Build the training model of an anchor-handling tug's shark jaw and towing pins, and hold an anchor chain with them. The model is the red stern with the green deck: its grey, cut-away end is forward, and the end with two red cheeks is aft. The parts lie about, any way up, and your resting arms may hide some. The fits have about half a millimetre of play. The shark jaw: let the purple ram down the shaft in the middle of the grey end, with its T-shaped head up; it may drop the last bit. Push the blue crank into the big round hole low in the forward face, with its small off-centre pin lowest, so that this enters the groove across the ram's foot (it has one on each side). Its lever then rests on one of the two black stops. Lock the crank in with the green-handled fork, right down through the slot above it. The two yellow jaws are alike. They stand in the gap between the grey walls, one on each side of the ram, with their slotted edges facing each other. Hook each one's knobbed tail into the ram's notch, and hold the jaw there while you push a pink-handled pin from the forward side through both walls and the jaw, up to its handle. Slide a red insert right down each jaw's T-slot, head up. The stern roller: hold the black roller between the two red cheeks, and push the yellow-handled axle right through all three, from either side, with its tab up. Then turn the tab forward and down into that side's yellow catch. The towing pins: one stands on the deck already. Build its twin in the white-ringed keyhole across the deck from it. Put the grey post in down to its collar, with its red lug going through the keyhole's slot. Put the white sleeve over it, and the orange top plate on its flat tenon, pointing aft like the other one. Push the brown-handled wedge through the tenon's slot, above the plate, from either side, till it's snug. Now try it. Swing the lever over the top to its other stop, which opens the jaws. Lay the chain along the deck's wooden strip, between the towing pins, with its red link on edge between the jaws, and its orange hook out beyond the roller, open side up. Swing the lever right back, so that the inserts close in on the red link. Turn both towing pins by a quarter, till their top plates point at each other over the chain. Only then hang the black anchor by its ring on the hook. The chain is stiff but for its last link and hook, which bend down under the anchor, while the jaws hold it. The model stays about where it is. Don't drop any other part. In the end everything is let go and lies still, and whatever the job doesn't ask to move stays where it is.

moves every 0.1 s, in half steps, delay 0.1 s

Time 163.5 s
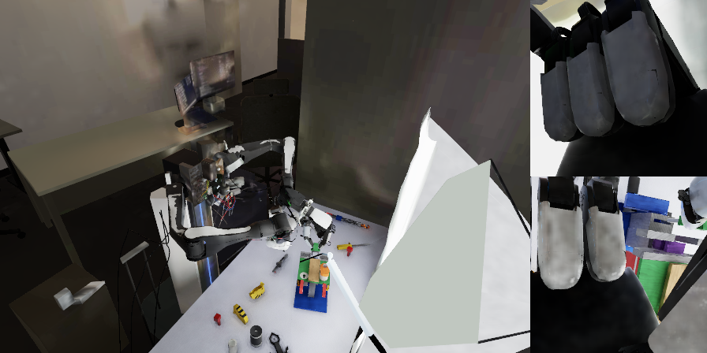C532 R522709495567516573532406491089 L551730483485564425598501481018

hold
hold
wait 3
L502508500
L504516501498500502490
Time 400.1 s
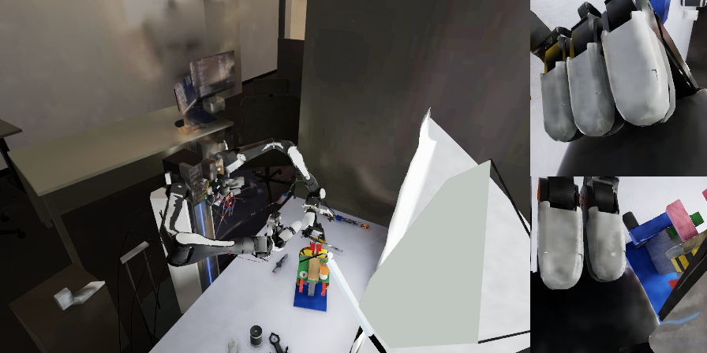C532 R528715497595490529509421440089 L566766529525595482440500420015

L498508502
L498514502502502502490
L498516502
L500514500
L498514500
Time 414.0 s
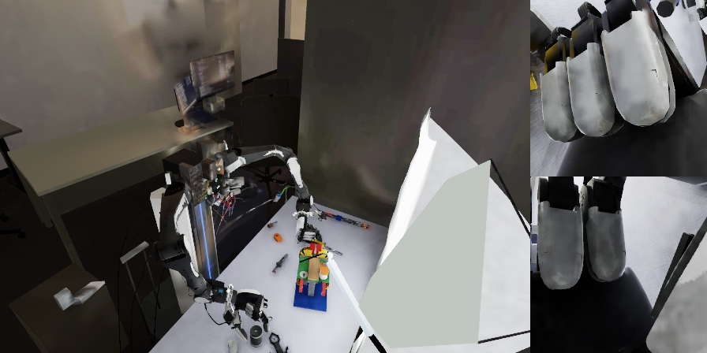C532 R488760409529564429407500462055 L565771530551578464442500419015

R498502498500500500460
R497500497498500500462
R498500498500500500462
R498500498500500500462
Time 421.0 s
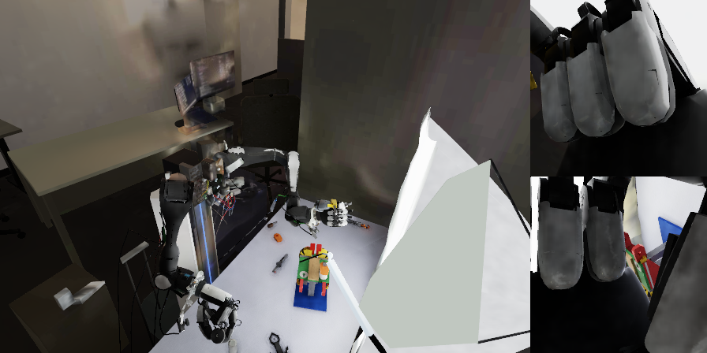C532 R461725386523592467404528509041 L557661460496404473598501481015

L503528466484504533490
L502532464486502536490
L498538463486502536490
L494540464486502536490
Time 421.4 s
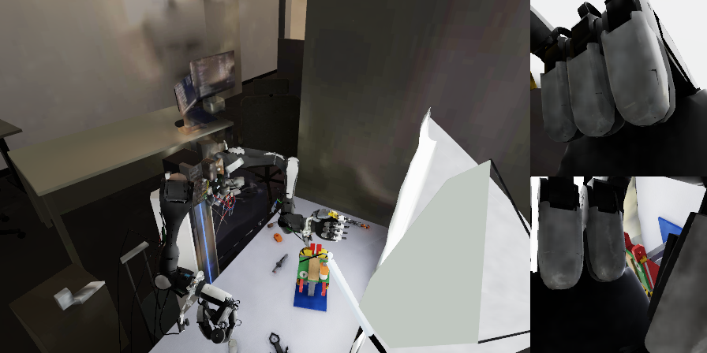C532 R461725386523592467404528509041 L556665454515403482595519475015

L492544463488500536490
L489546465488498536490
L485550466488498536490
L481554467490496537490
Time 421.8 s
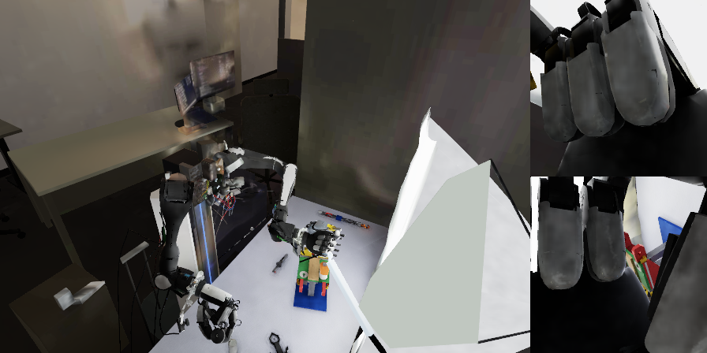C532 R461725386523592467404528509041 L553674446538408491587539469015

L478560471492494537490
L475562474492494537490
L470564477492492535490
L468562479494492536490
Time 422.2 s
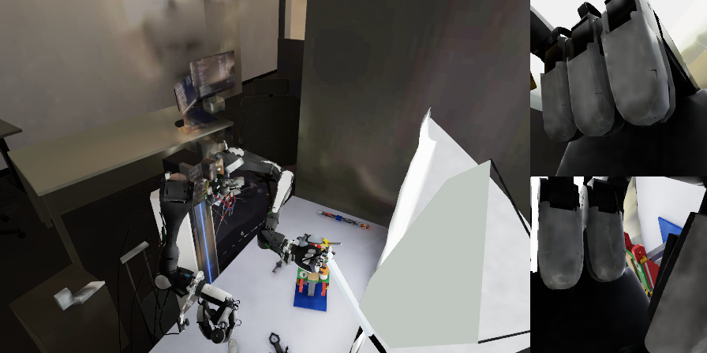C532 R461725386523592467404528509041 L548685440561421499574557465015

L478542487499494522490
L477540491499492522490
L478544497497488524490
L480546498499488522490
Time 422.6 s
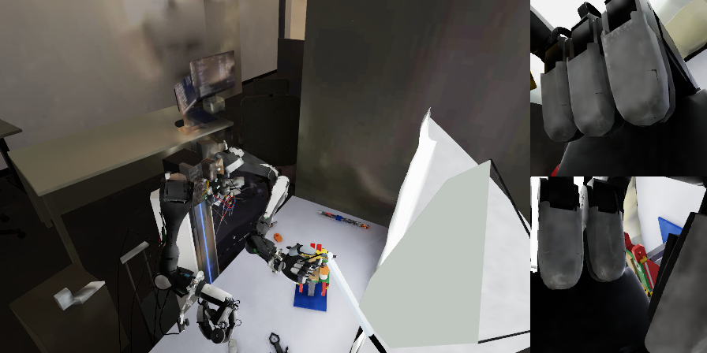C532 R461725386523592467404528509041 L541696437577436505561570464015

L480538498500492516490
L484530500501492515490
L491526504502492511490
L497522505502492509490
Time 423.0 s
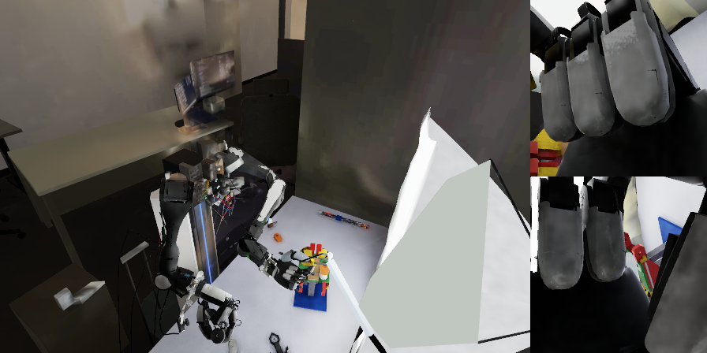C532 R461725386523592467404528509041 L535703435584446509553577464015

L500516508503492507490
L504514509503492507490
L503514507503494507490
L503514507503494505490
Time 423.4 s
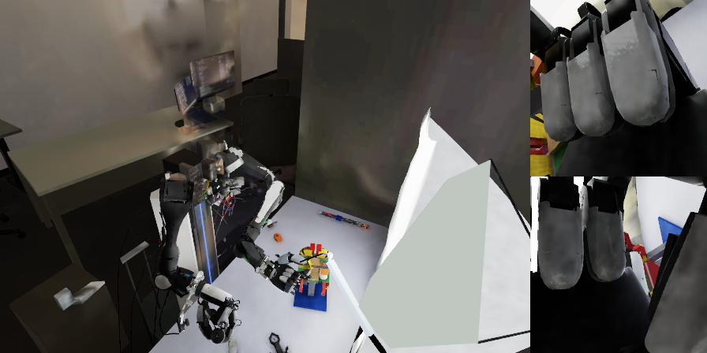C532 R461725386523592467404528509041 L533706435586450511550579465015

L505512507503492505490
L507508508502494502490
L510504508
L512502509
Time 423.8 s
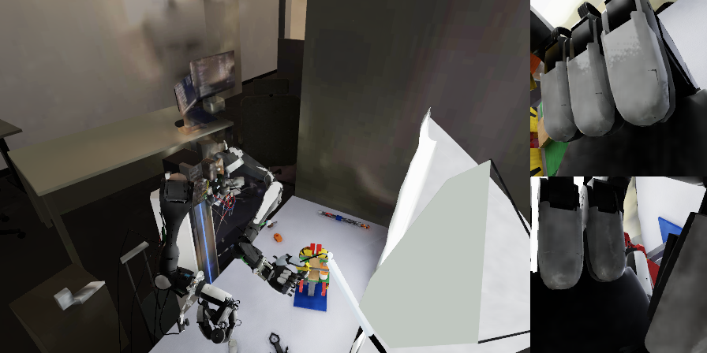C532 R461725386523592467404528509041 L532707435587453512548581465015

L514502509504494501490
L514502509504494501490
L514502509
L513498507
L507498504
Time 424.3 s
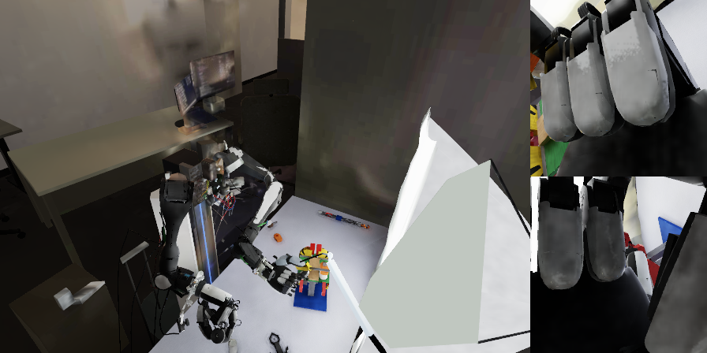C532 R461725386523592467404528509041 L532708435588453512548581466015

L505498503
hold
hold
hold
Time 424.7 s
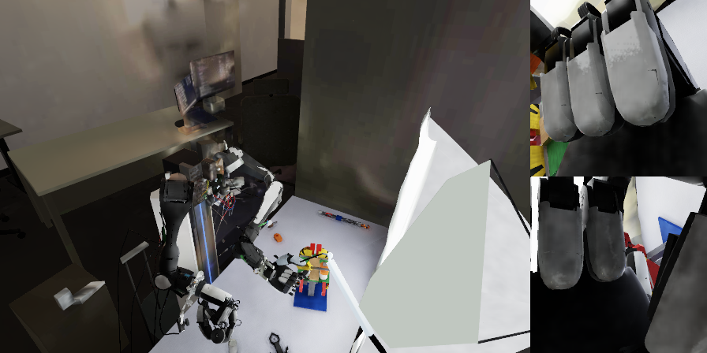C532 R461725386523592467404528509041 L533708436587453513548581467015

hold
L479522502498496510490
L458544503497490522490
L451548499499492522490
L441548497499494522490
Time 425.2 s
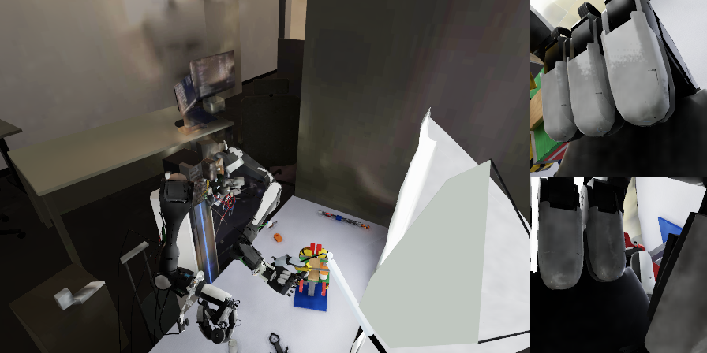C532 R461725386523592467404528509041 L532711438589459519545584469015

L438550501499490524490
L444546504501490523490
L439542505501490523490
L438542511501486523490
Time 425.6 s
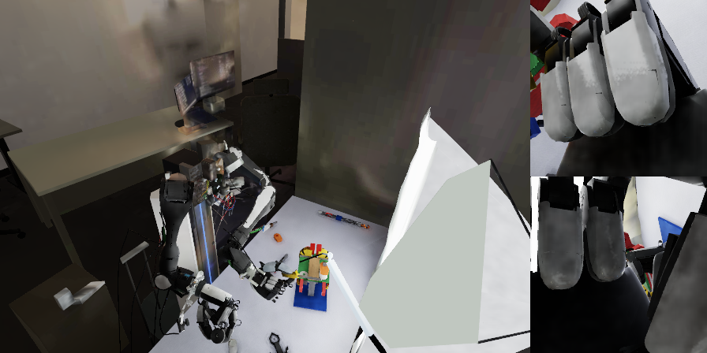C532 R461725386523592467404528509041 L520722439594476526532590471015

L443538510502488521490
L438538511502488521490
L435538514501484523490
L442530512502488521490
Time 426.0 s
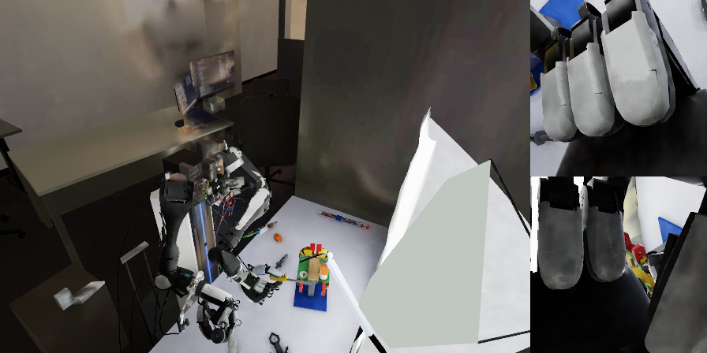C532 R461725386523592467404528509041 L512728441593488534522594473015

L440528513502486521490
L441526516502484521490
L450522514502486519490
L455516511500486518490
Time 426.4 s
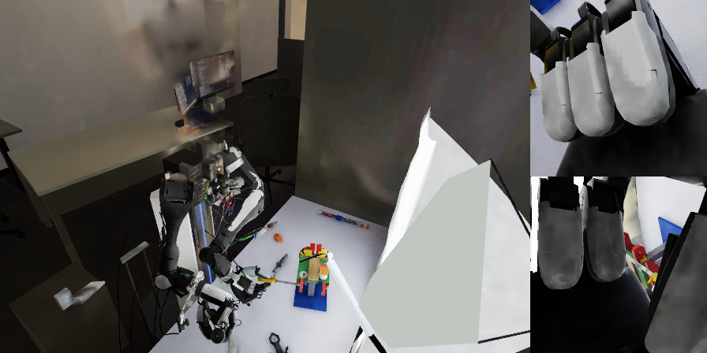C532 R461725386523592467404528510041 L500735445589502546510597476015

L463512508499486516490
L470510506499488514490
L474508505499490512490
L481506504497488514490
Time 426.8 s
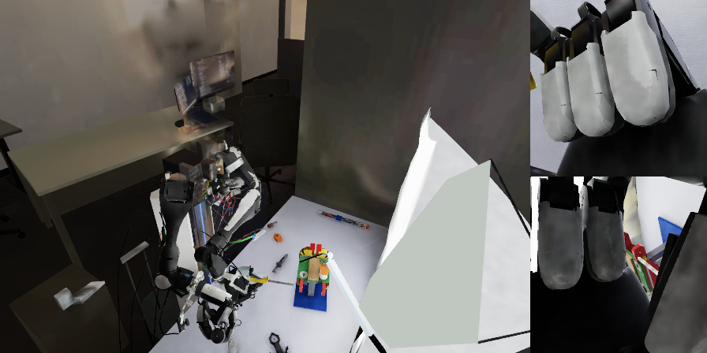C532 R461725386523592467404528510041 L494737447583512554502597477015

L487504503497486516490
L500500500497490512490
L511498498499494506490
L515498499
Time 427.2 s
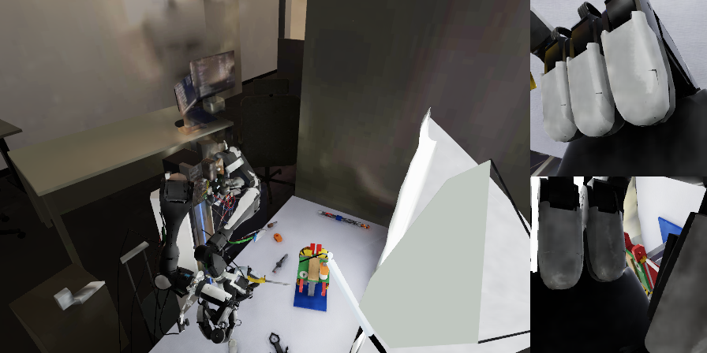C532 R461725386523592467404528510041 L491738447578519559495597475015

L515498499
L513498497
L509500498
hold
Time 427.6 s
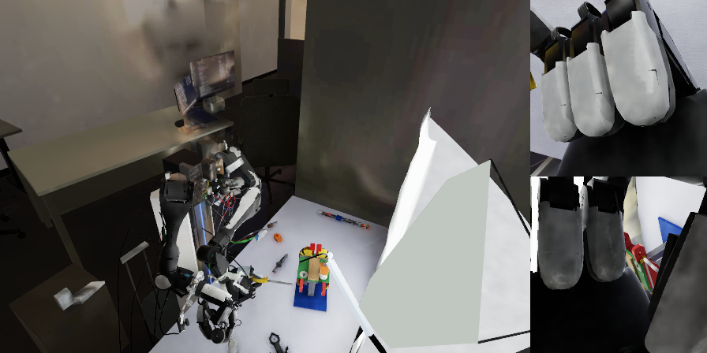C532 R461725386523592467404528510041 L493737447578520560495597475015

hold
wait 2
L506502499498500502490
L511502496496500501490
L513500499
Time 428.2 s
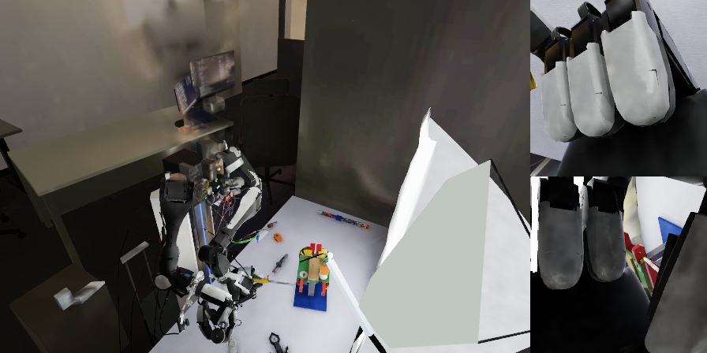C532 R461725386523592467404528510041 L495738447577521560494596474015

L509500498
L507500497498502502490
L509498496
L513496497498498500490
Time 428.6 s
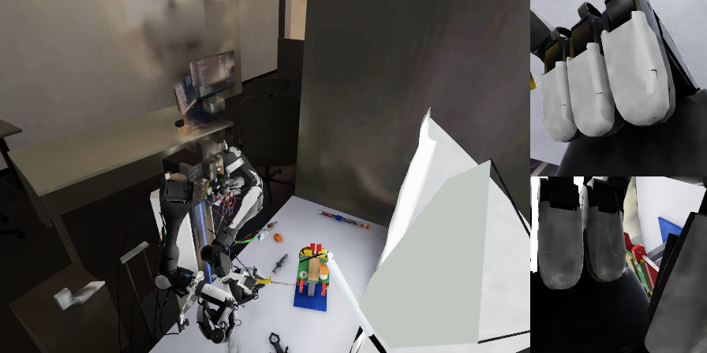C532 R461725386523592467404528510041 L496738446577522560494596473015

L513496499
L509496498
L505498497
hold
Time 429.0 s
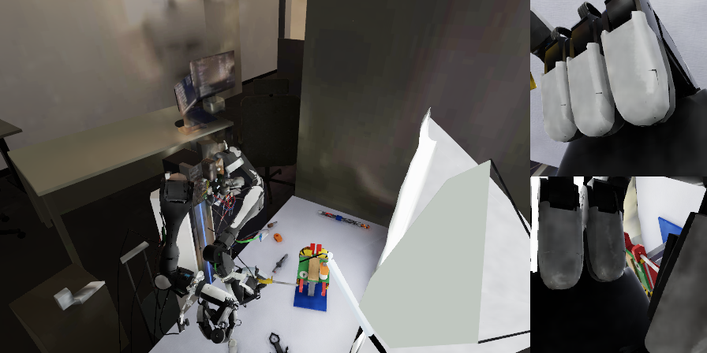C532 R461725386523592467404528510041 L498737446577522560494596472015

hold
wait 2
L491502502500502500490
L483504504
L480506506498504500490
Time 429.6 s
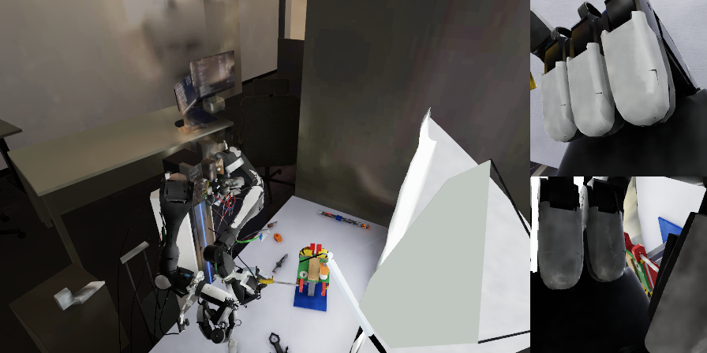C532 R461725386523592467404528510041 L498737446577522560494596472015

L487506503
L497506503
L505504503
L510500500500498500490
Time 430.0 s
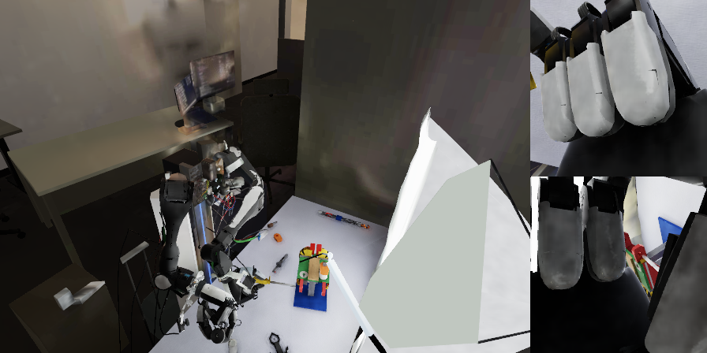C532 R461725386523592467404528510041 L496738446578523558493595471015

L513496497
L511496496
L509496496
L506498499
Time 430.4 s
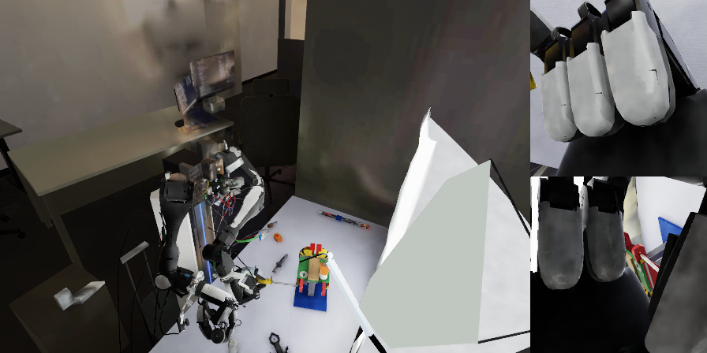C532 R461725386523592467404528510041 L498737446578523559494596471015

hold
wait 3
L502502500
L504504501498500500490
L506504499
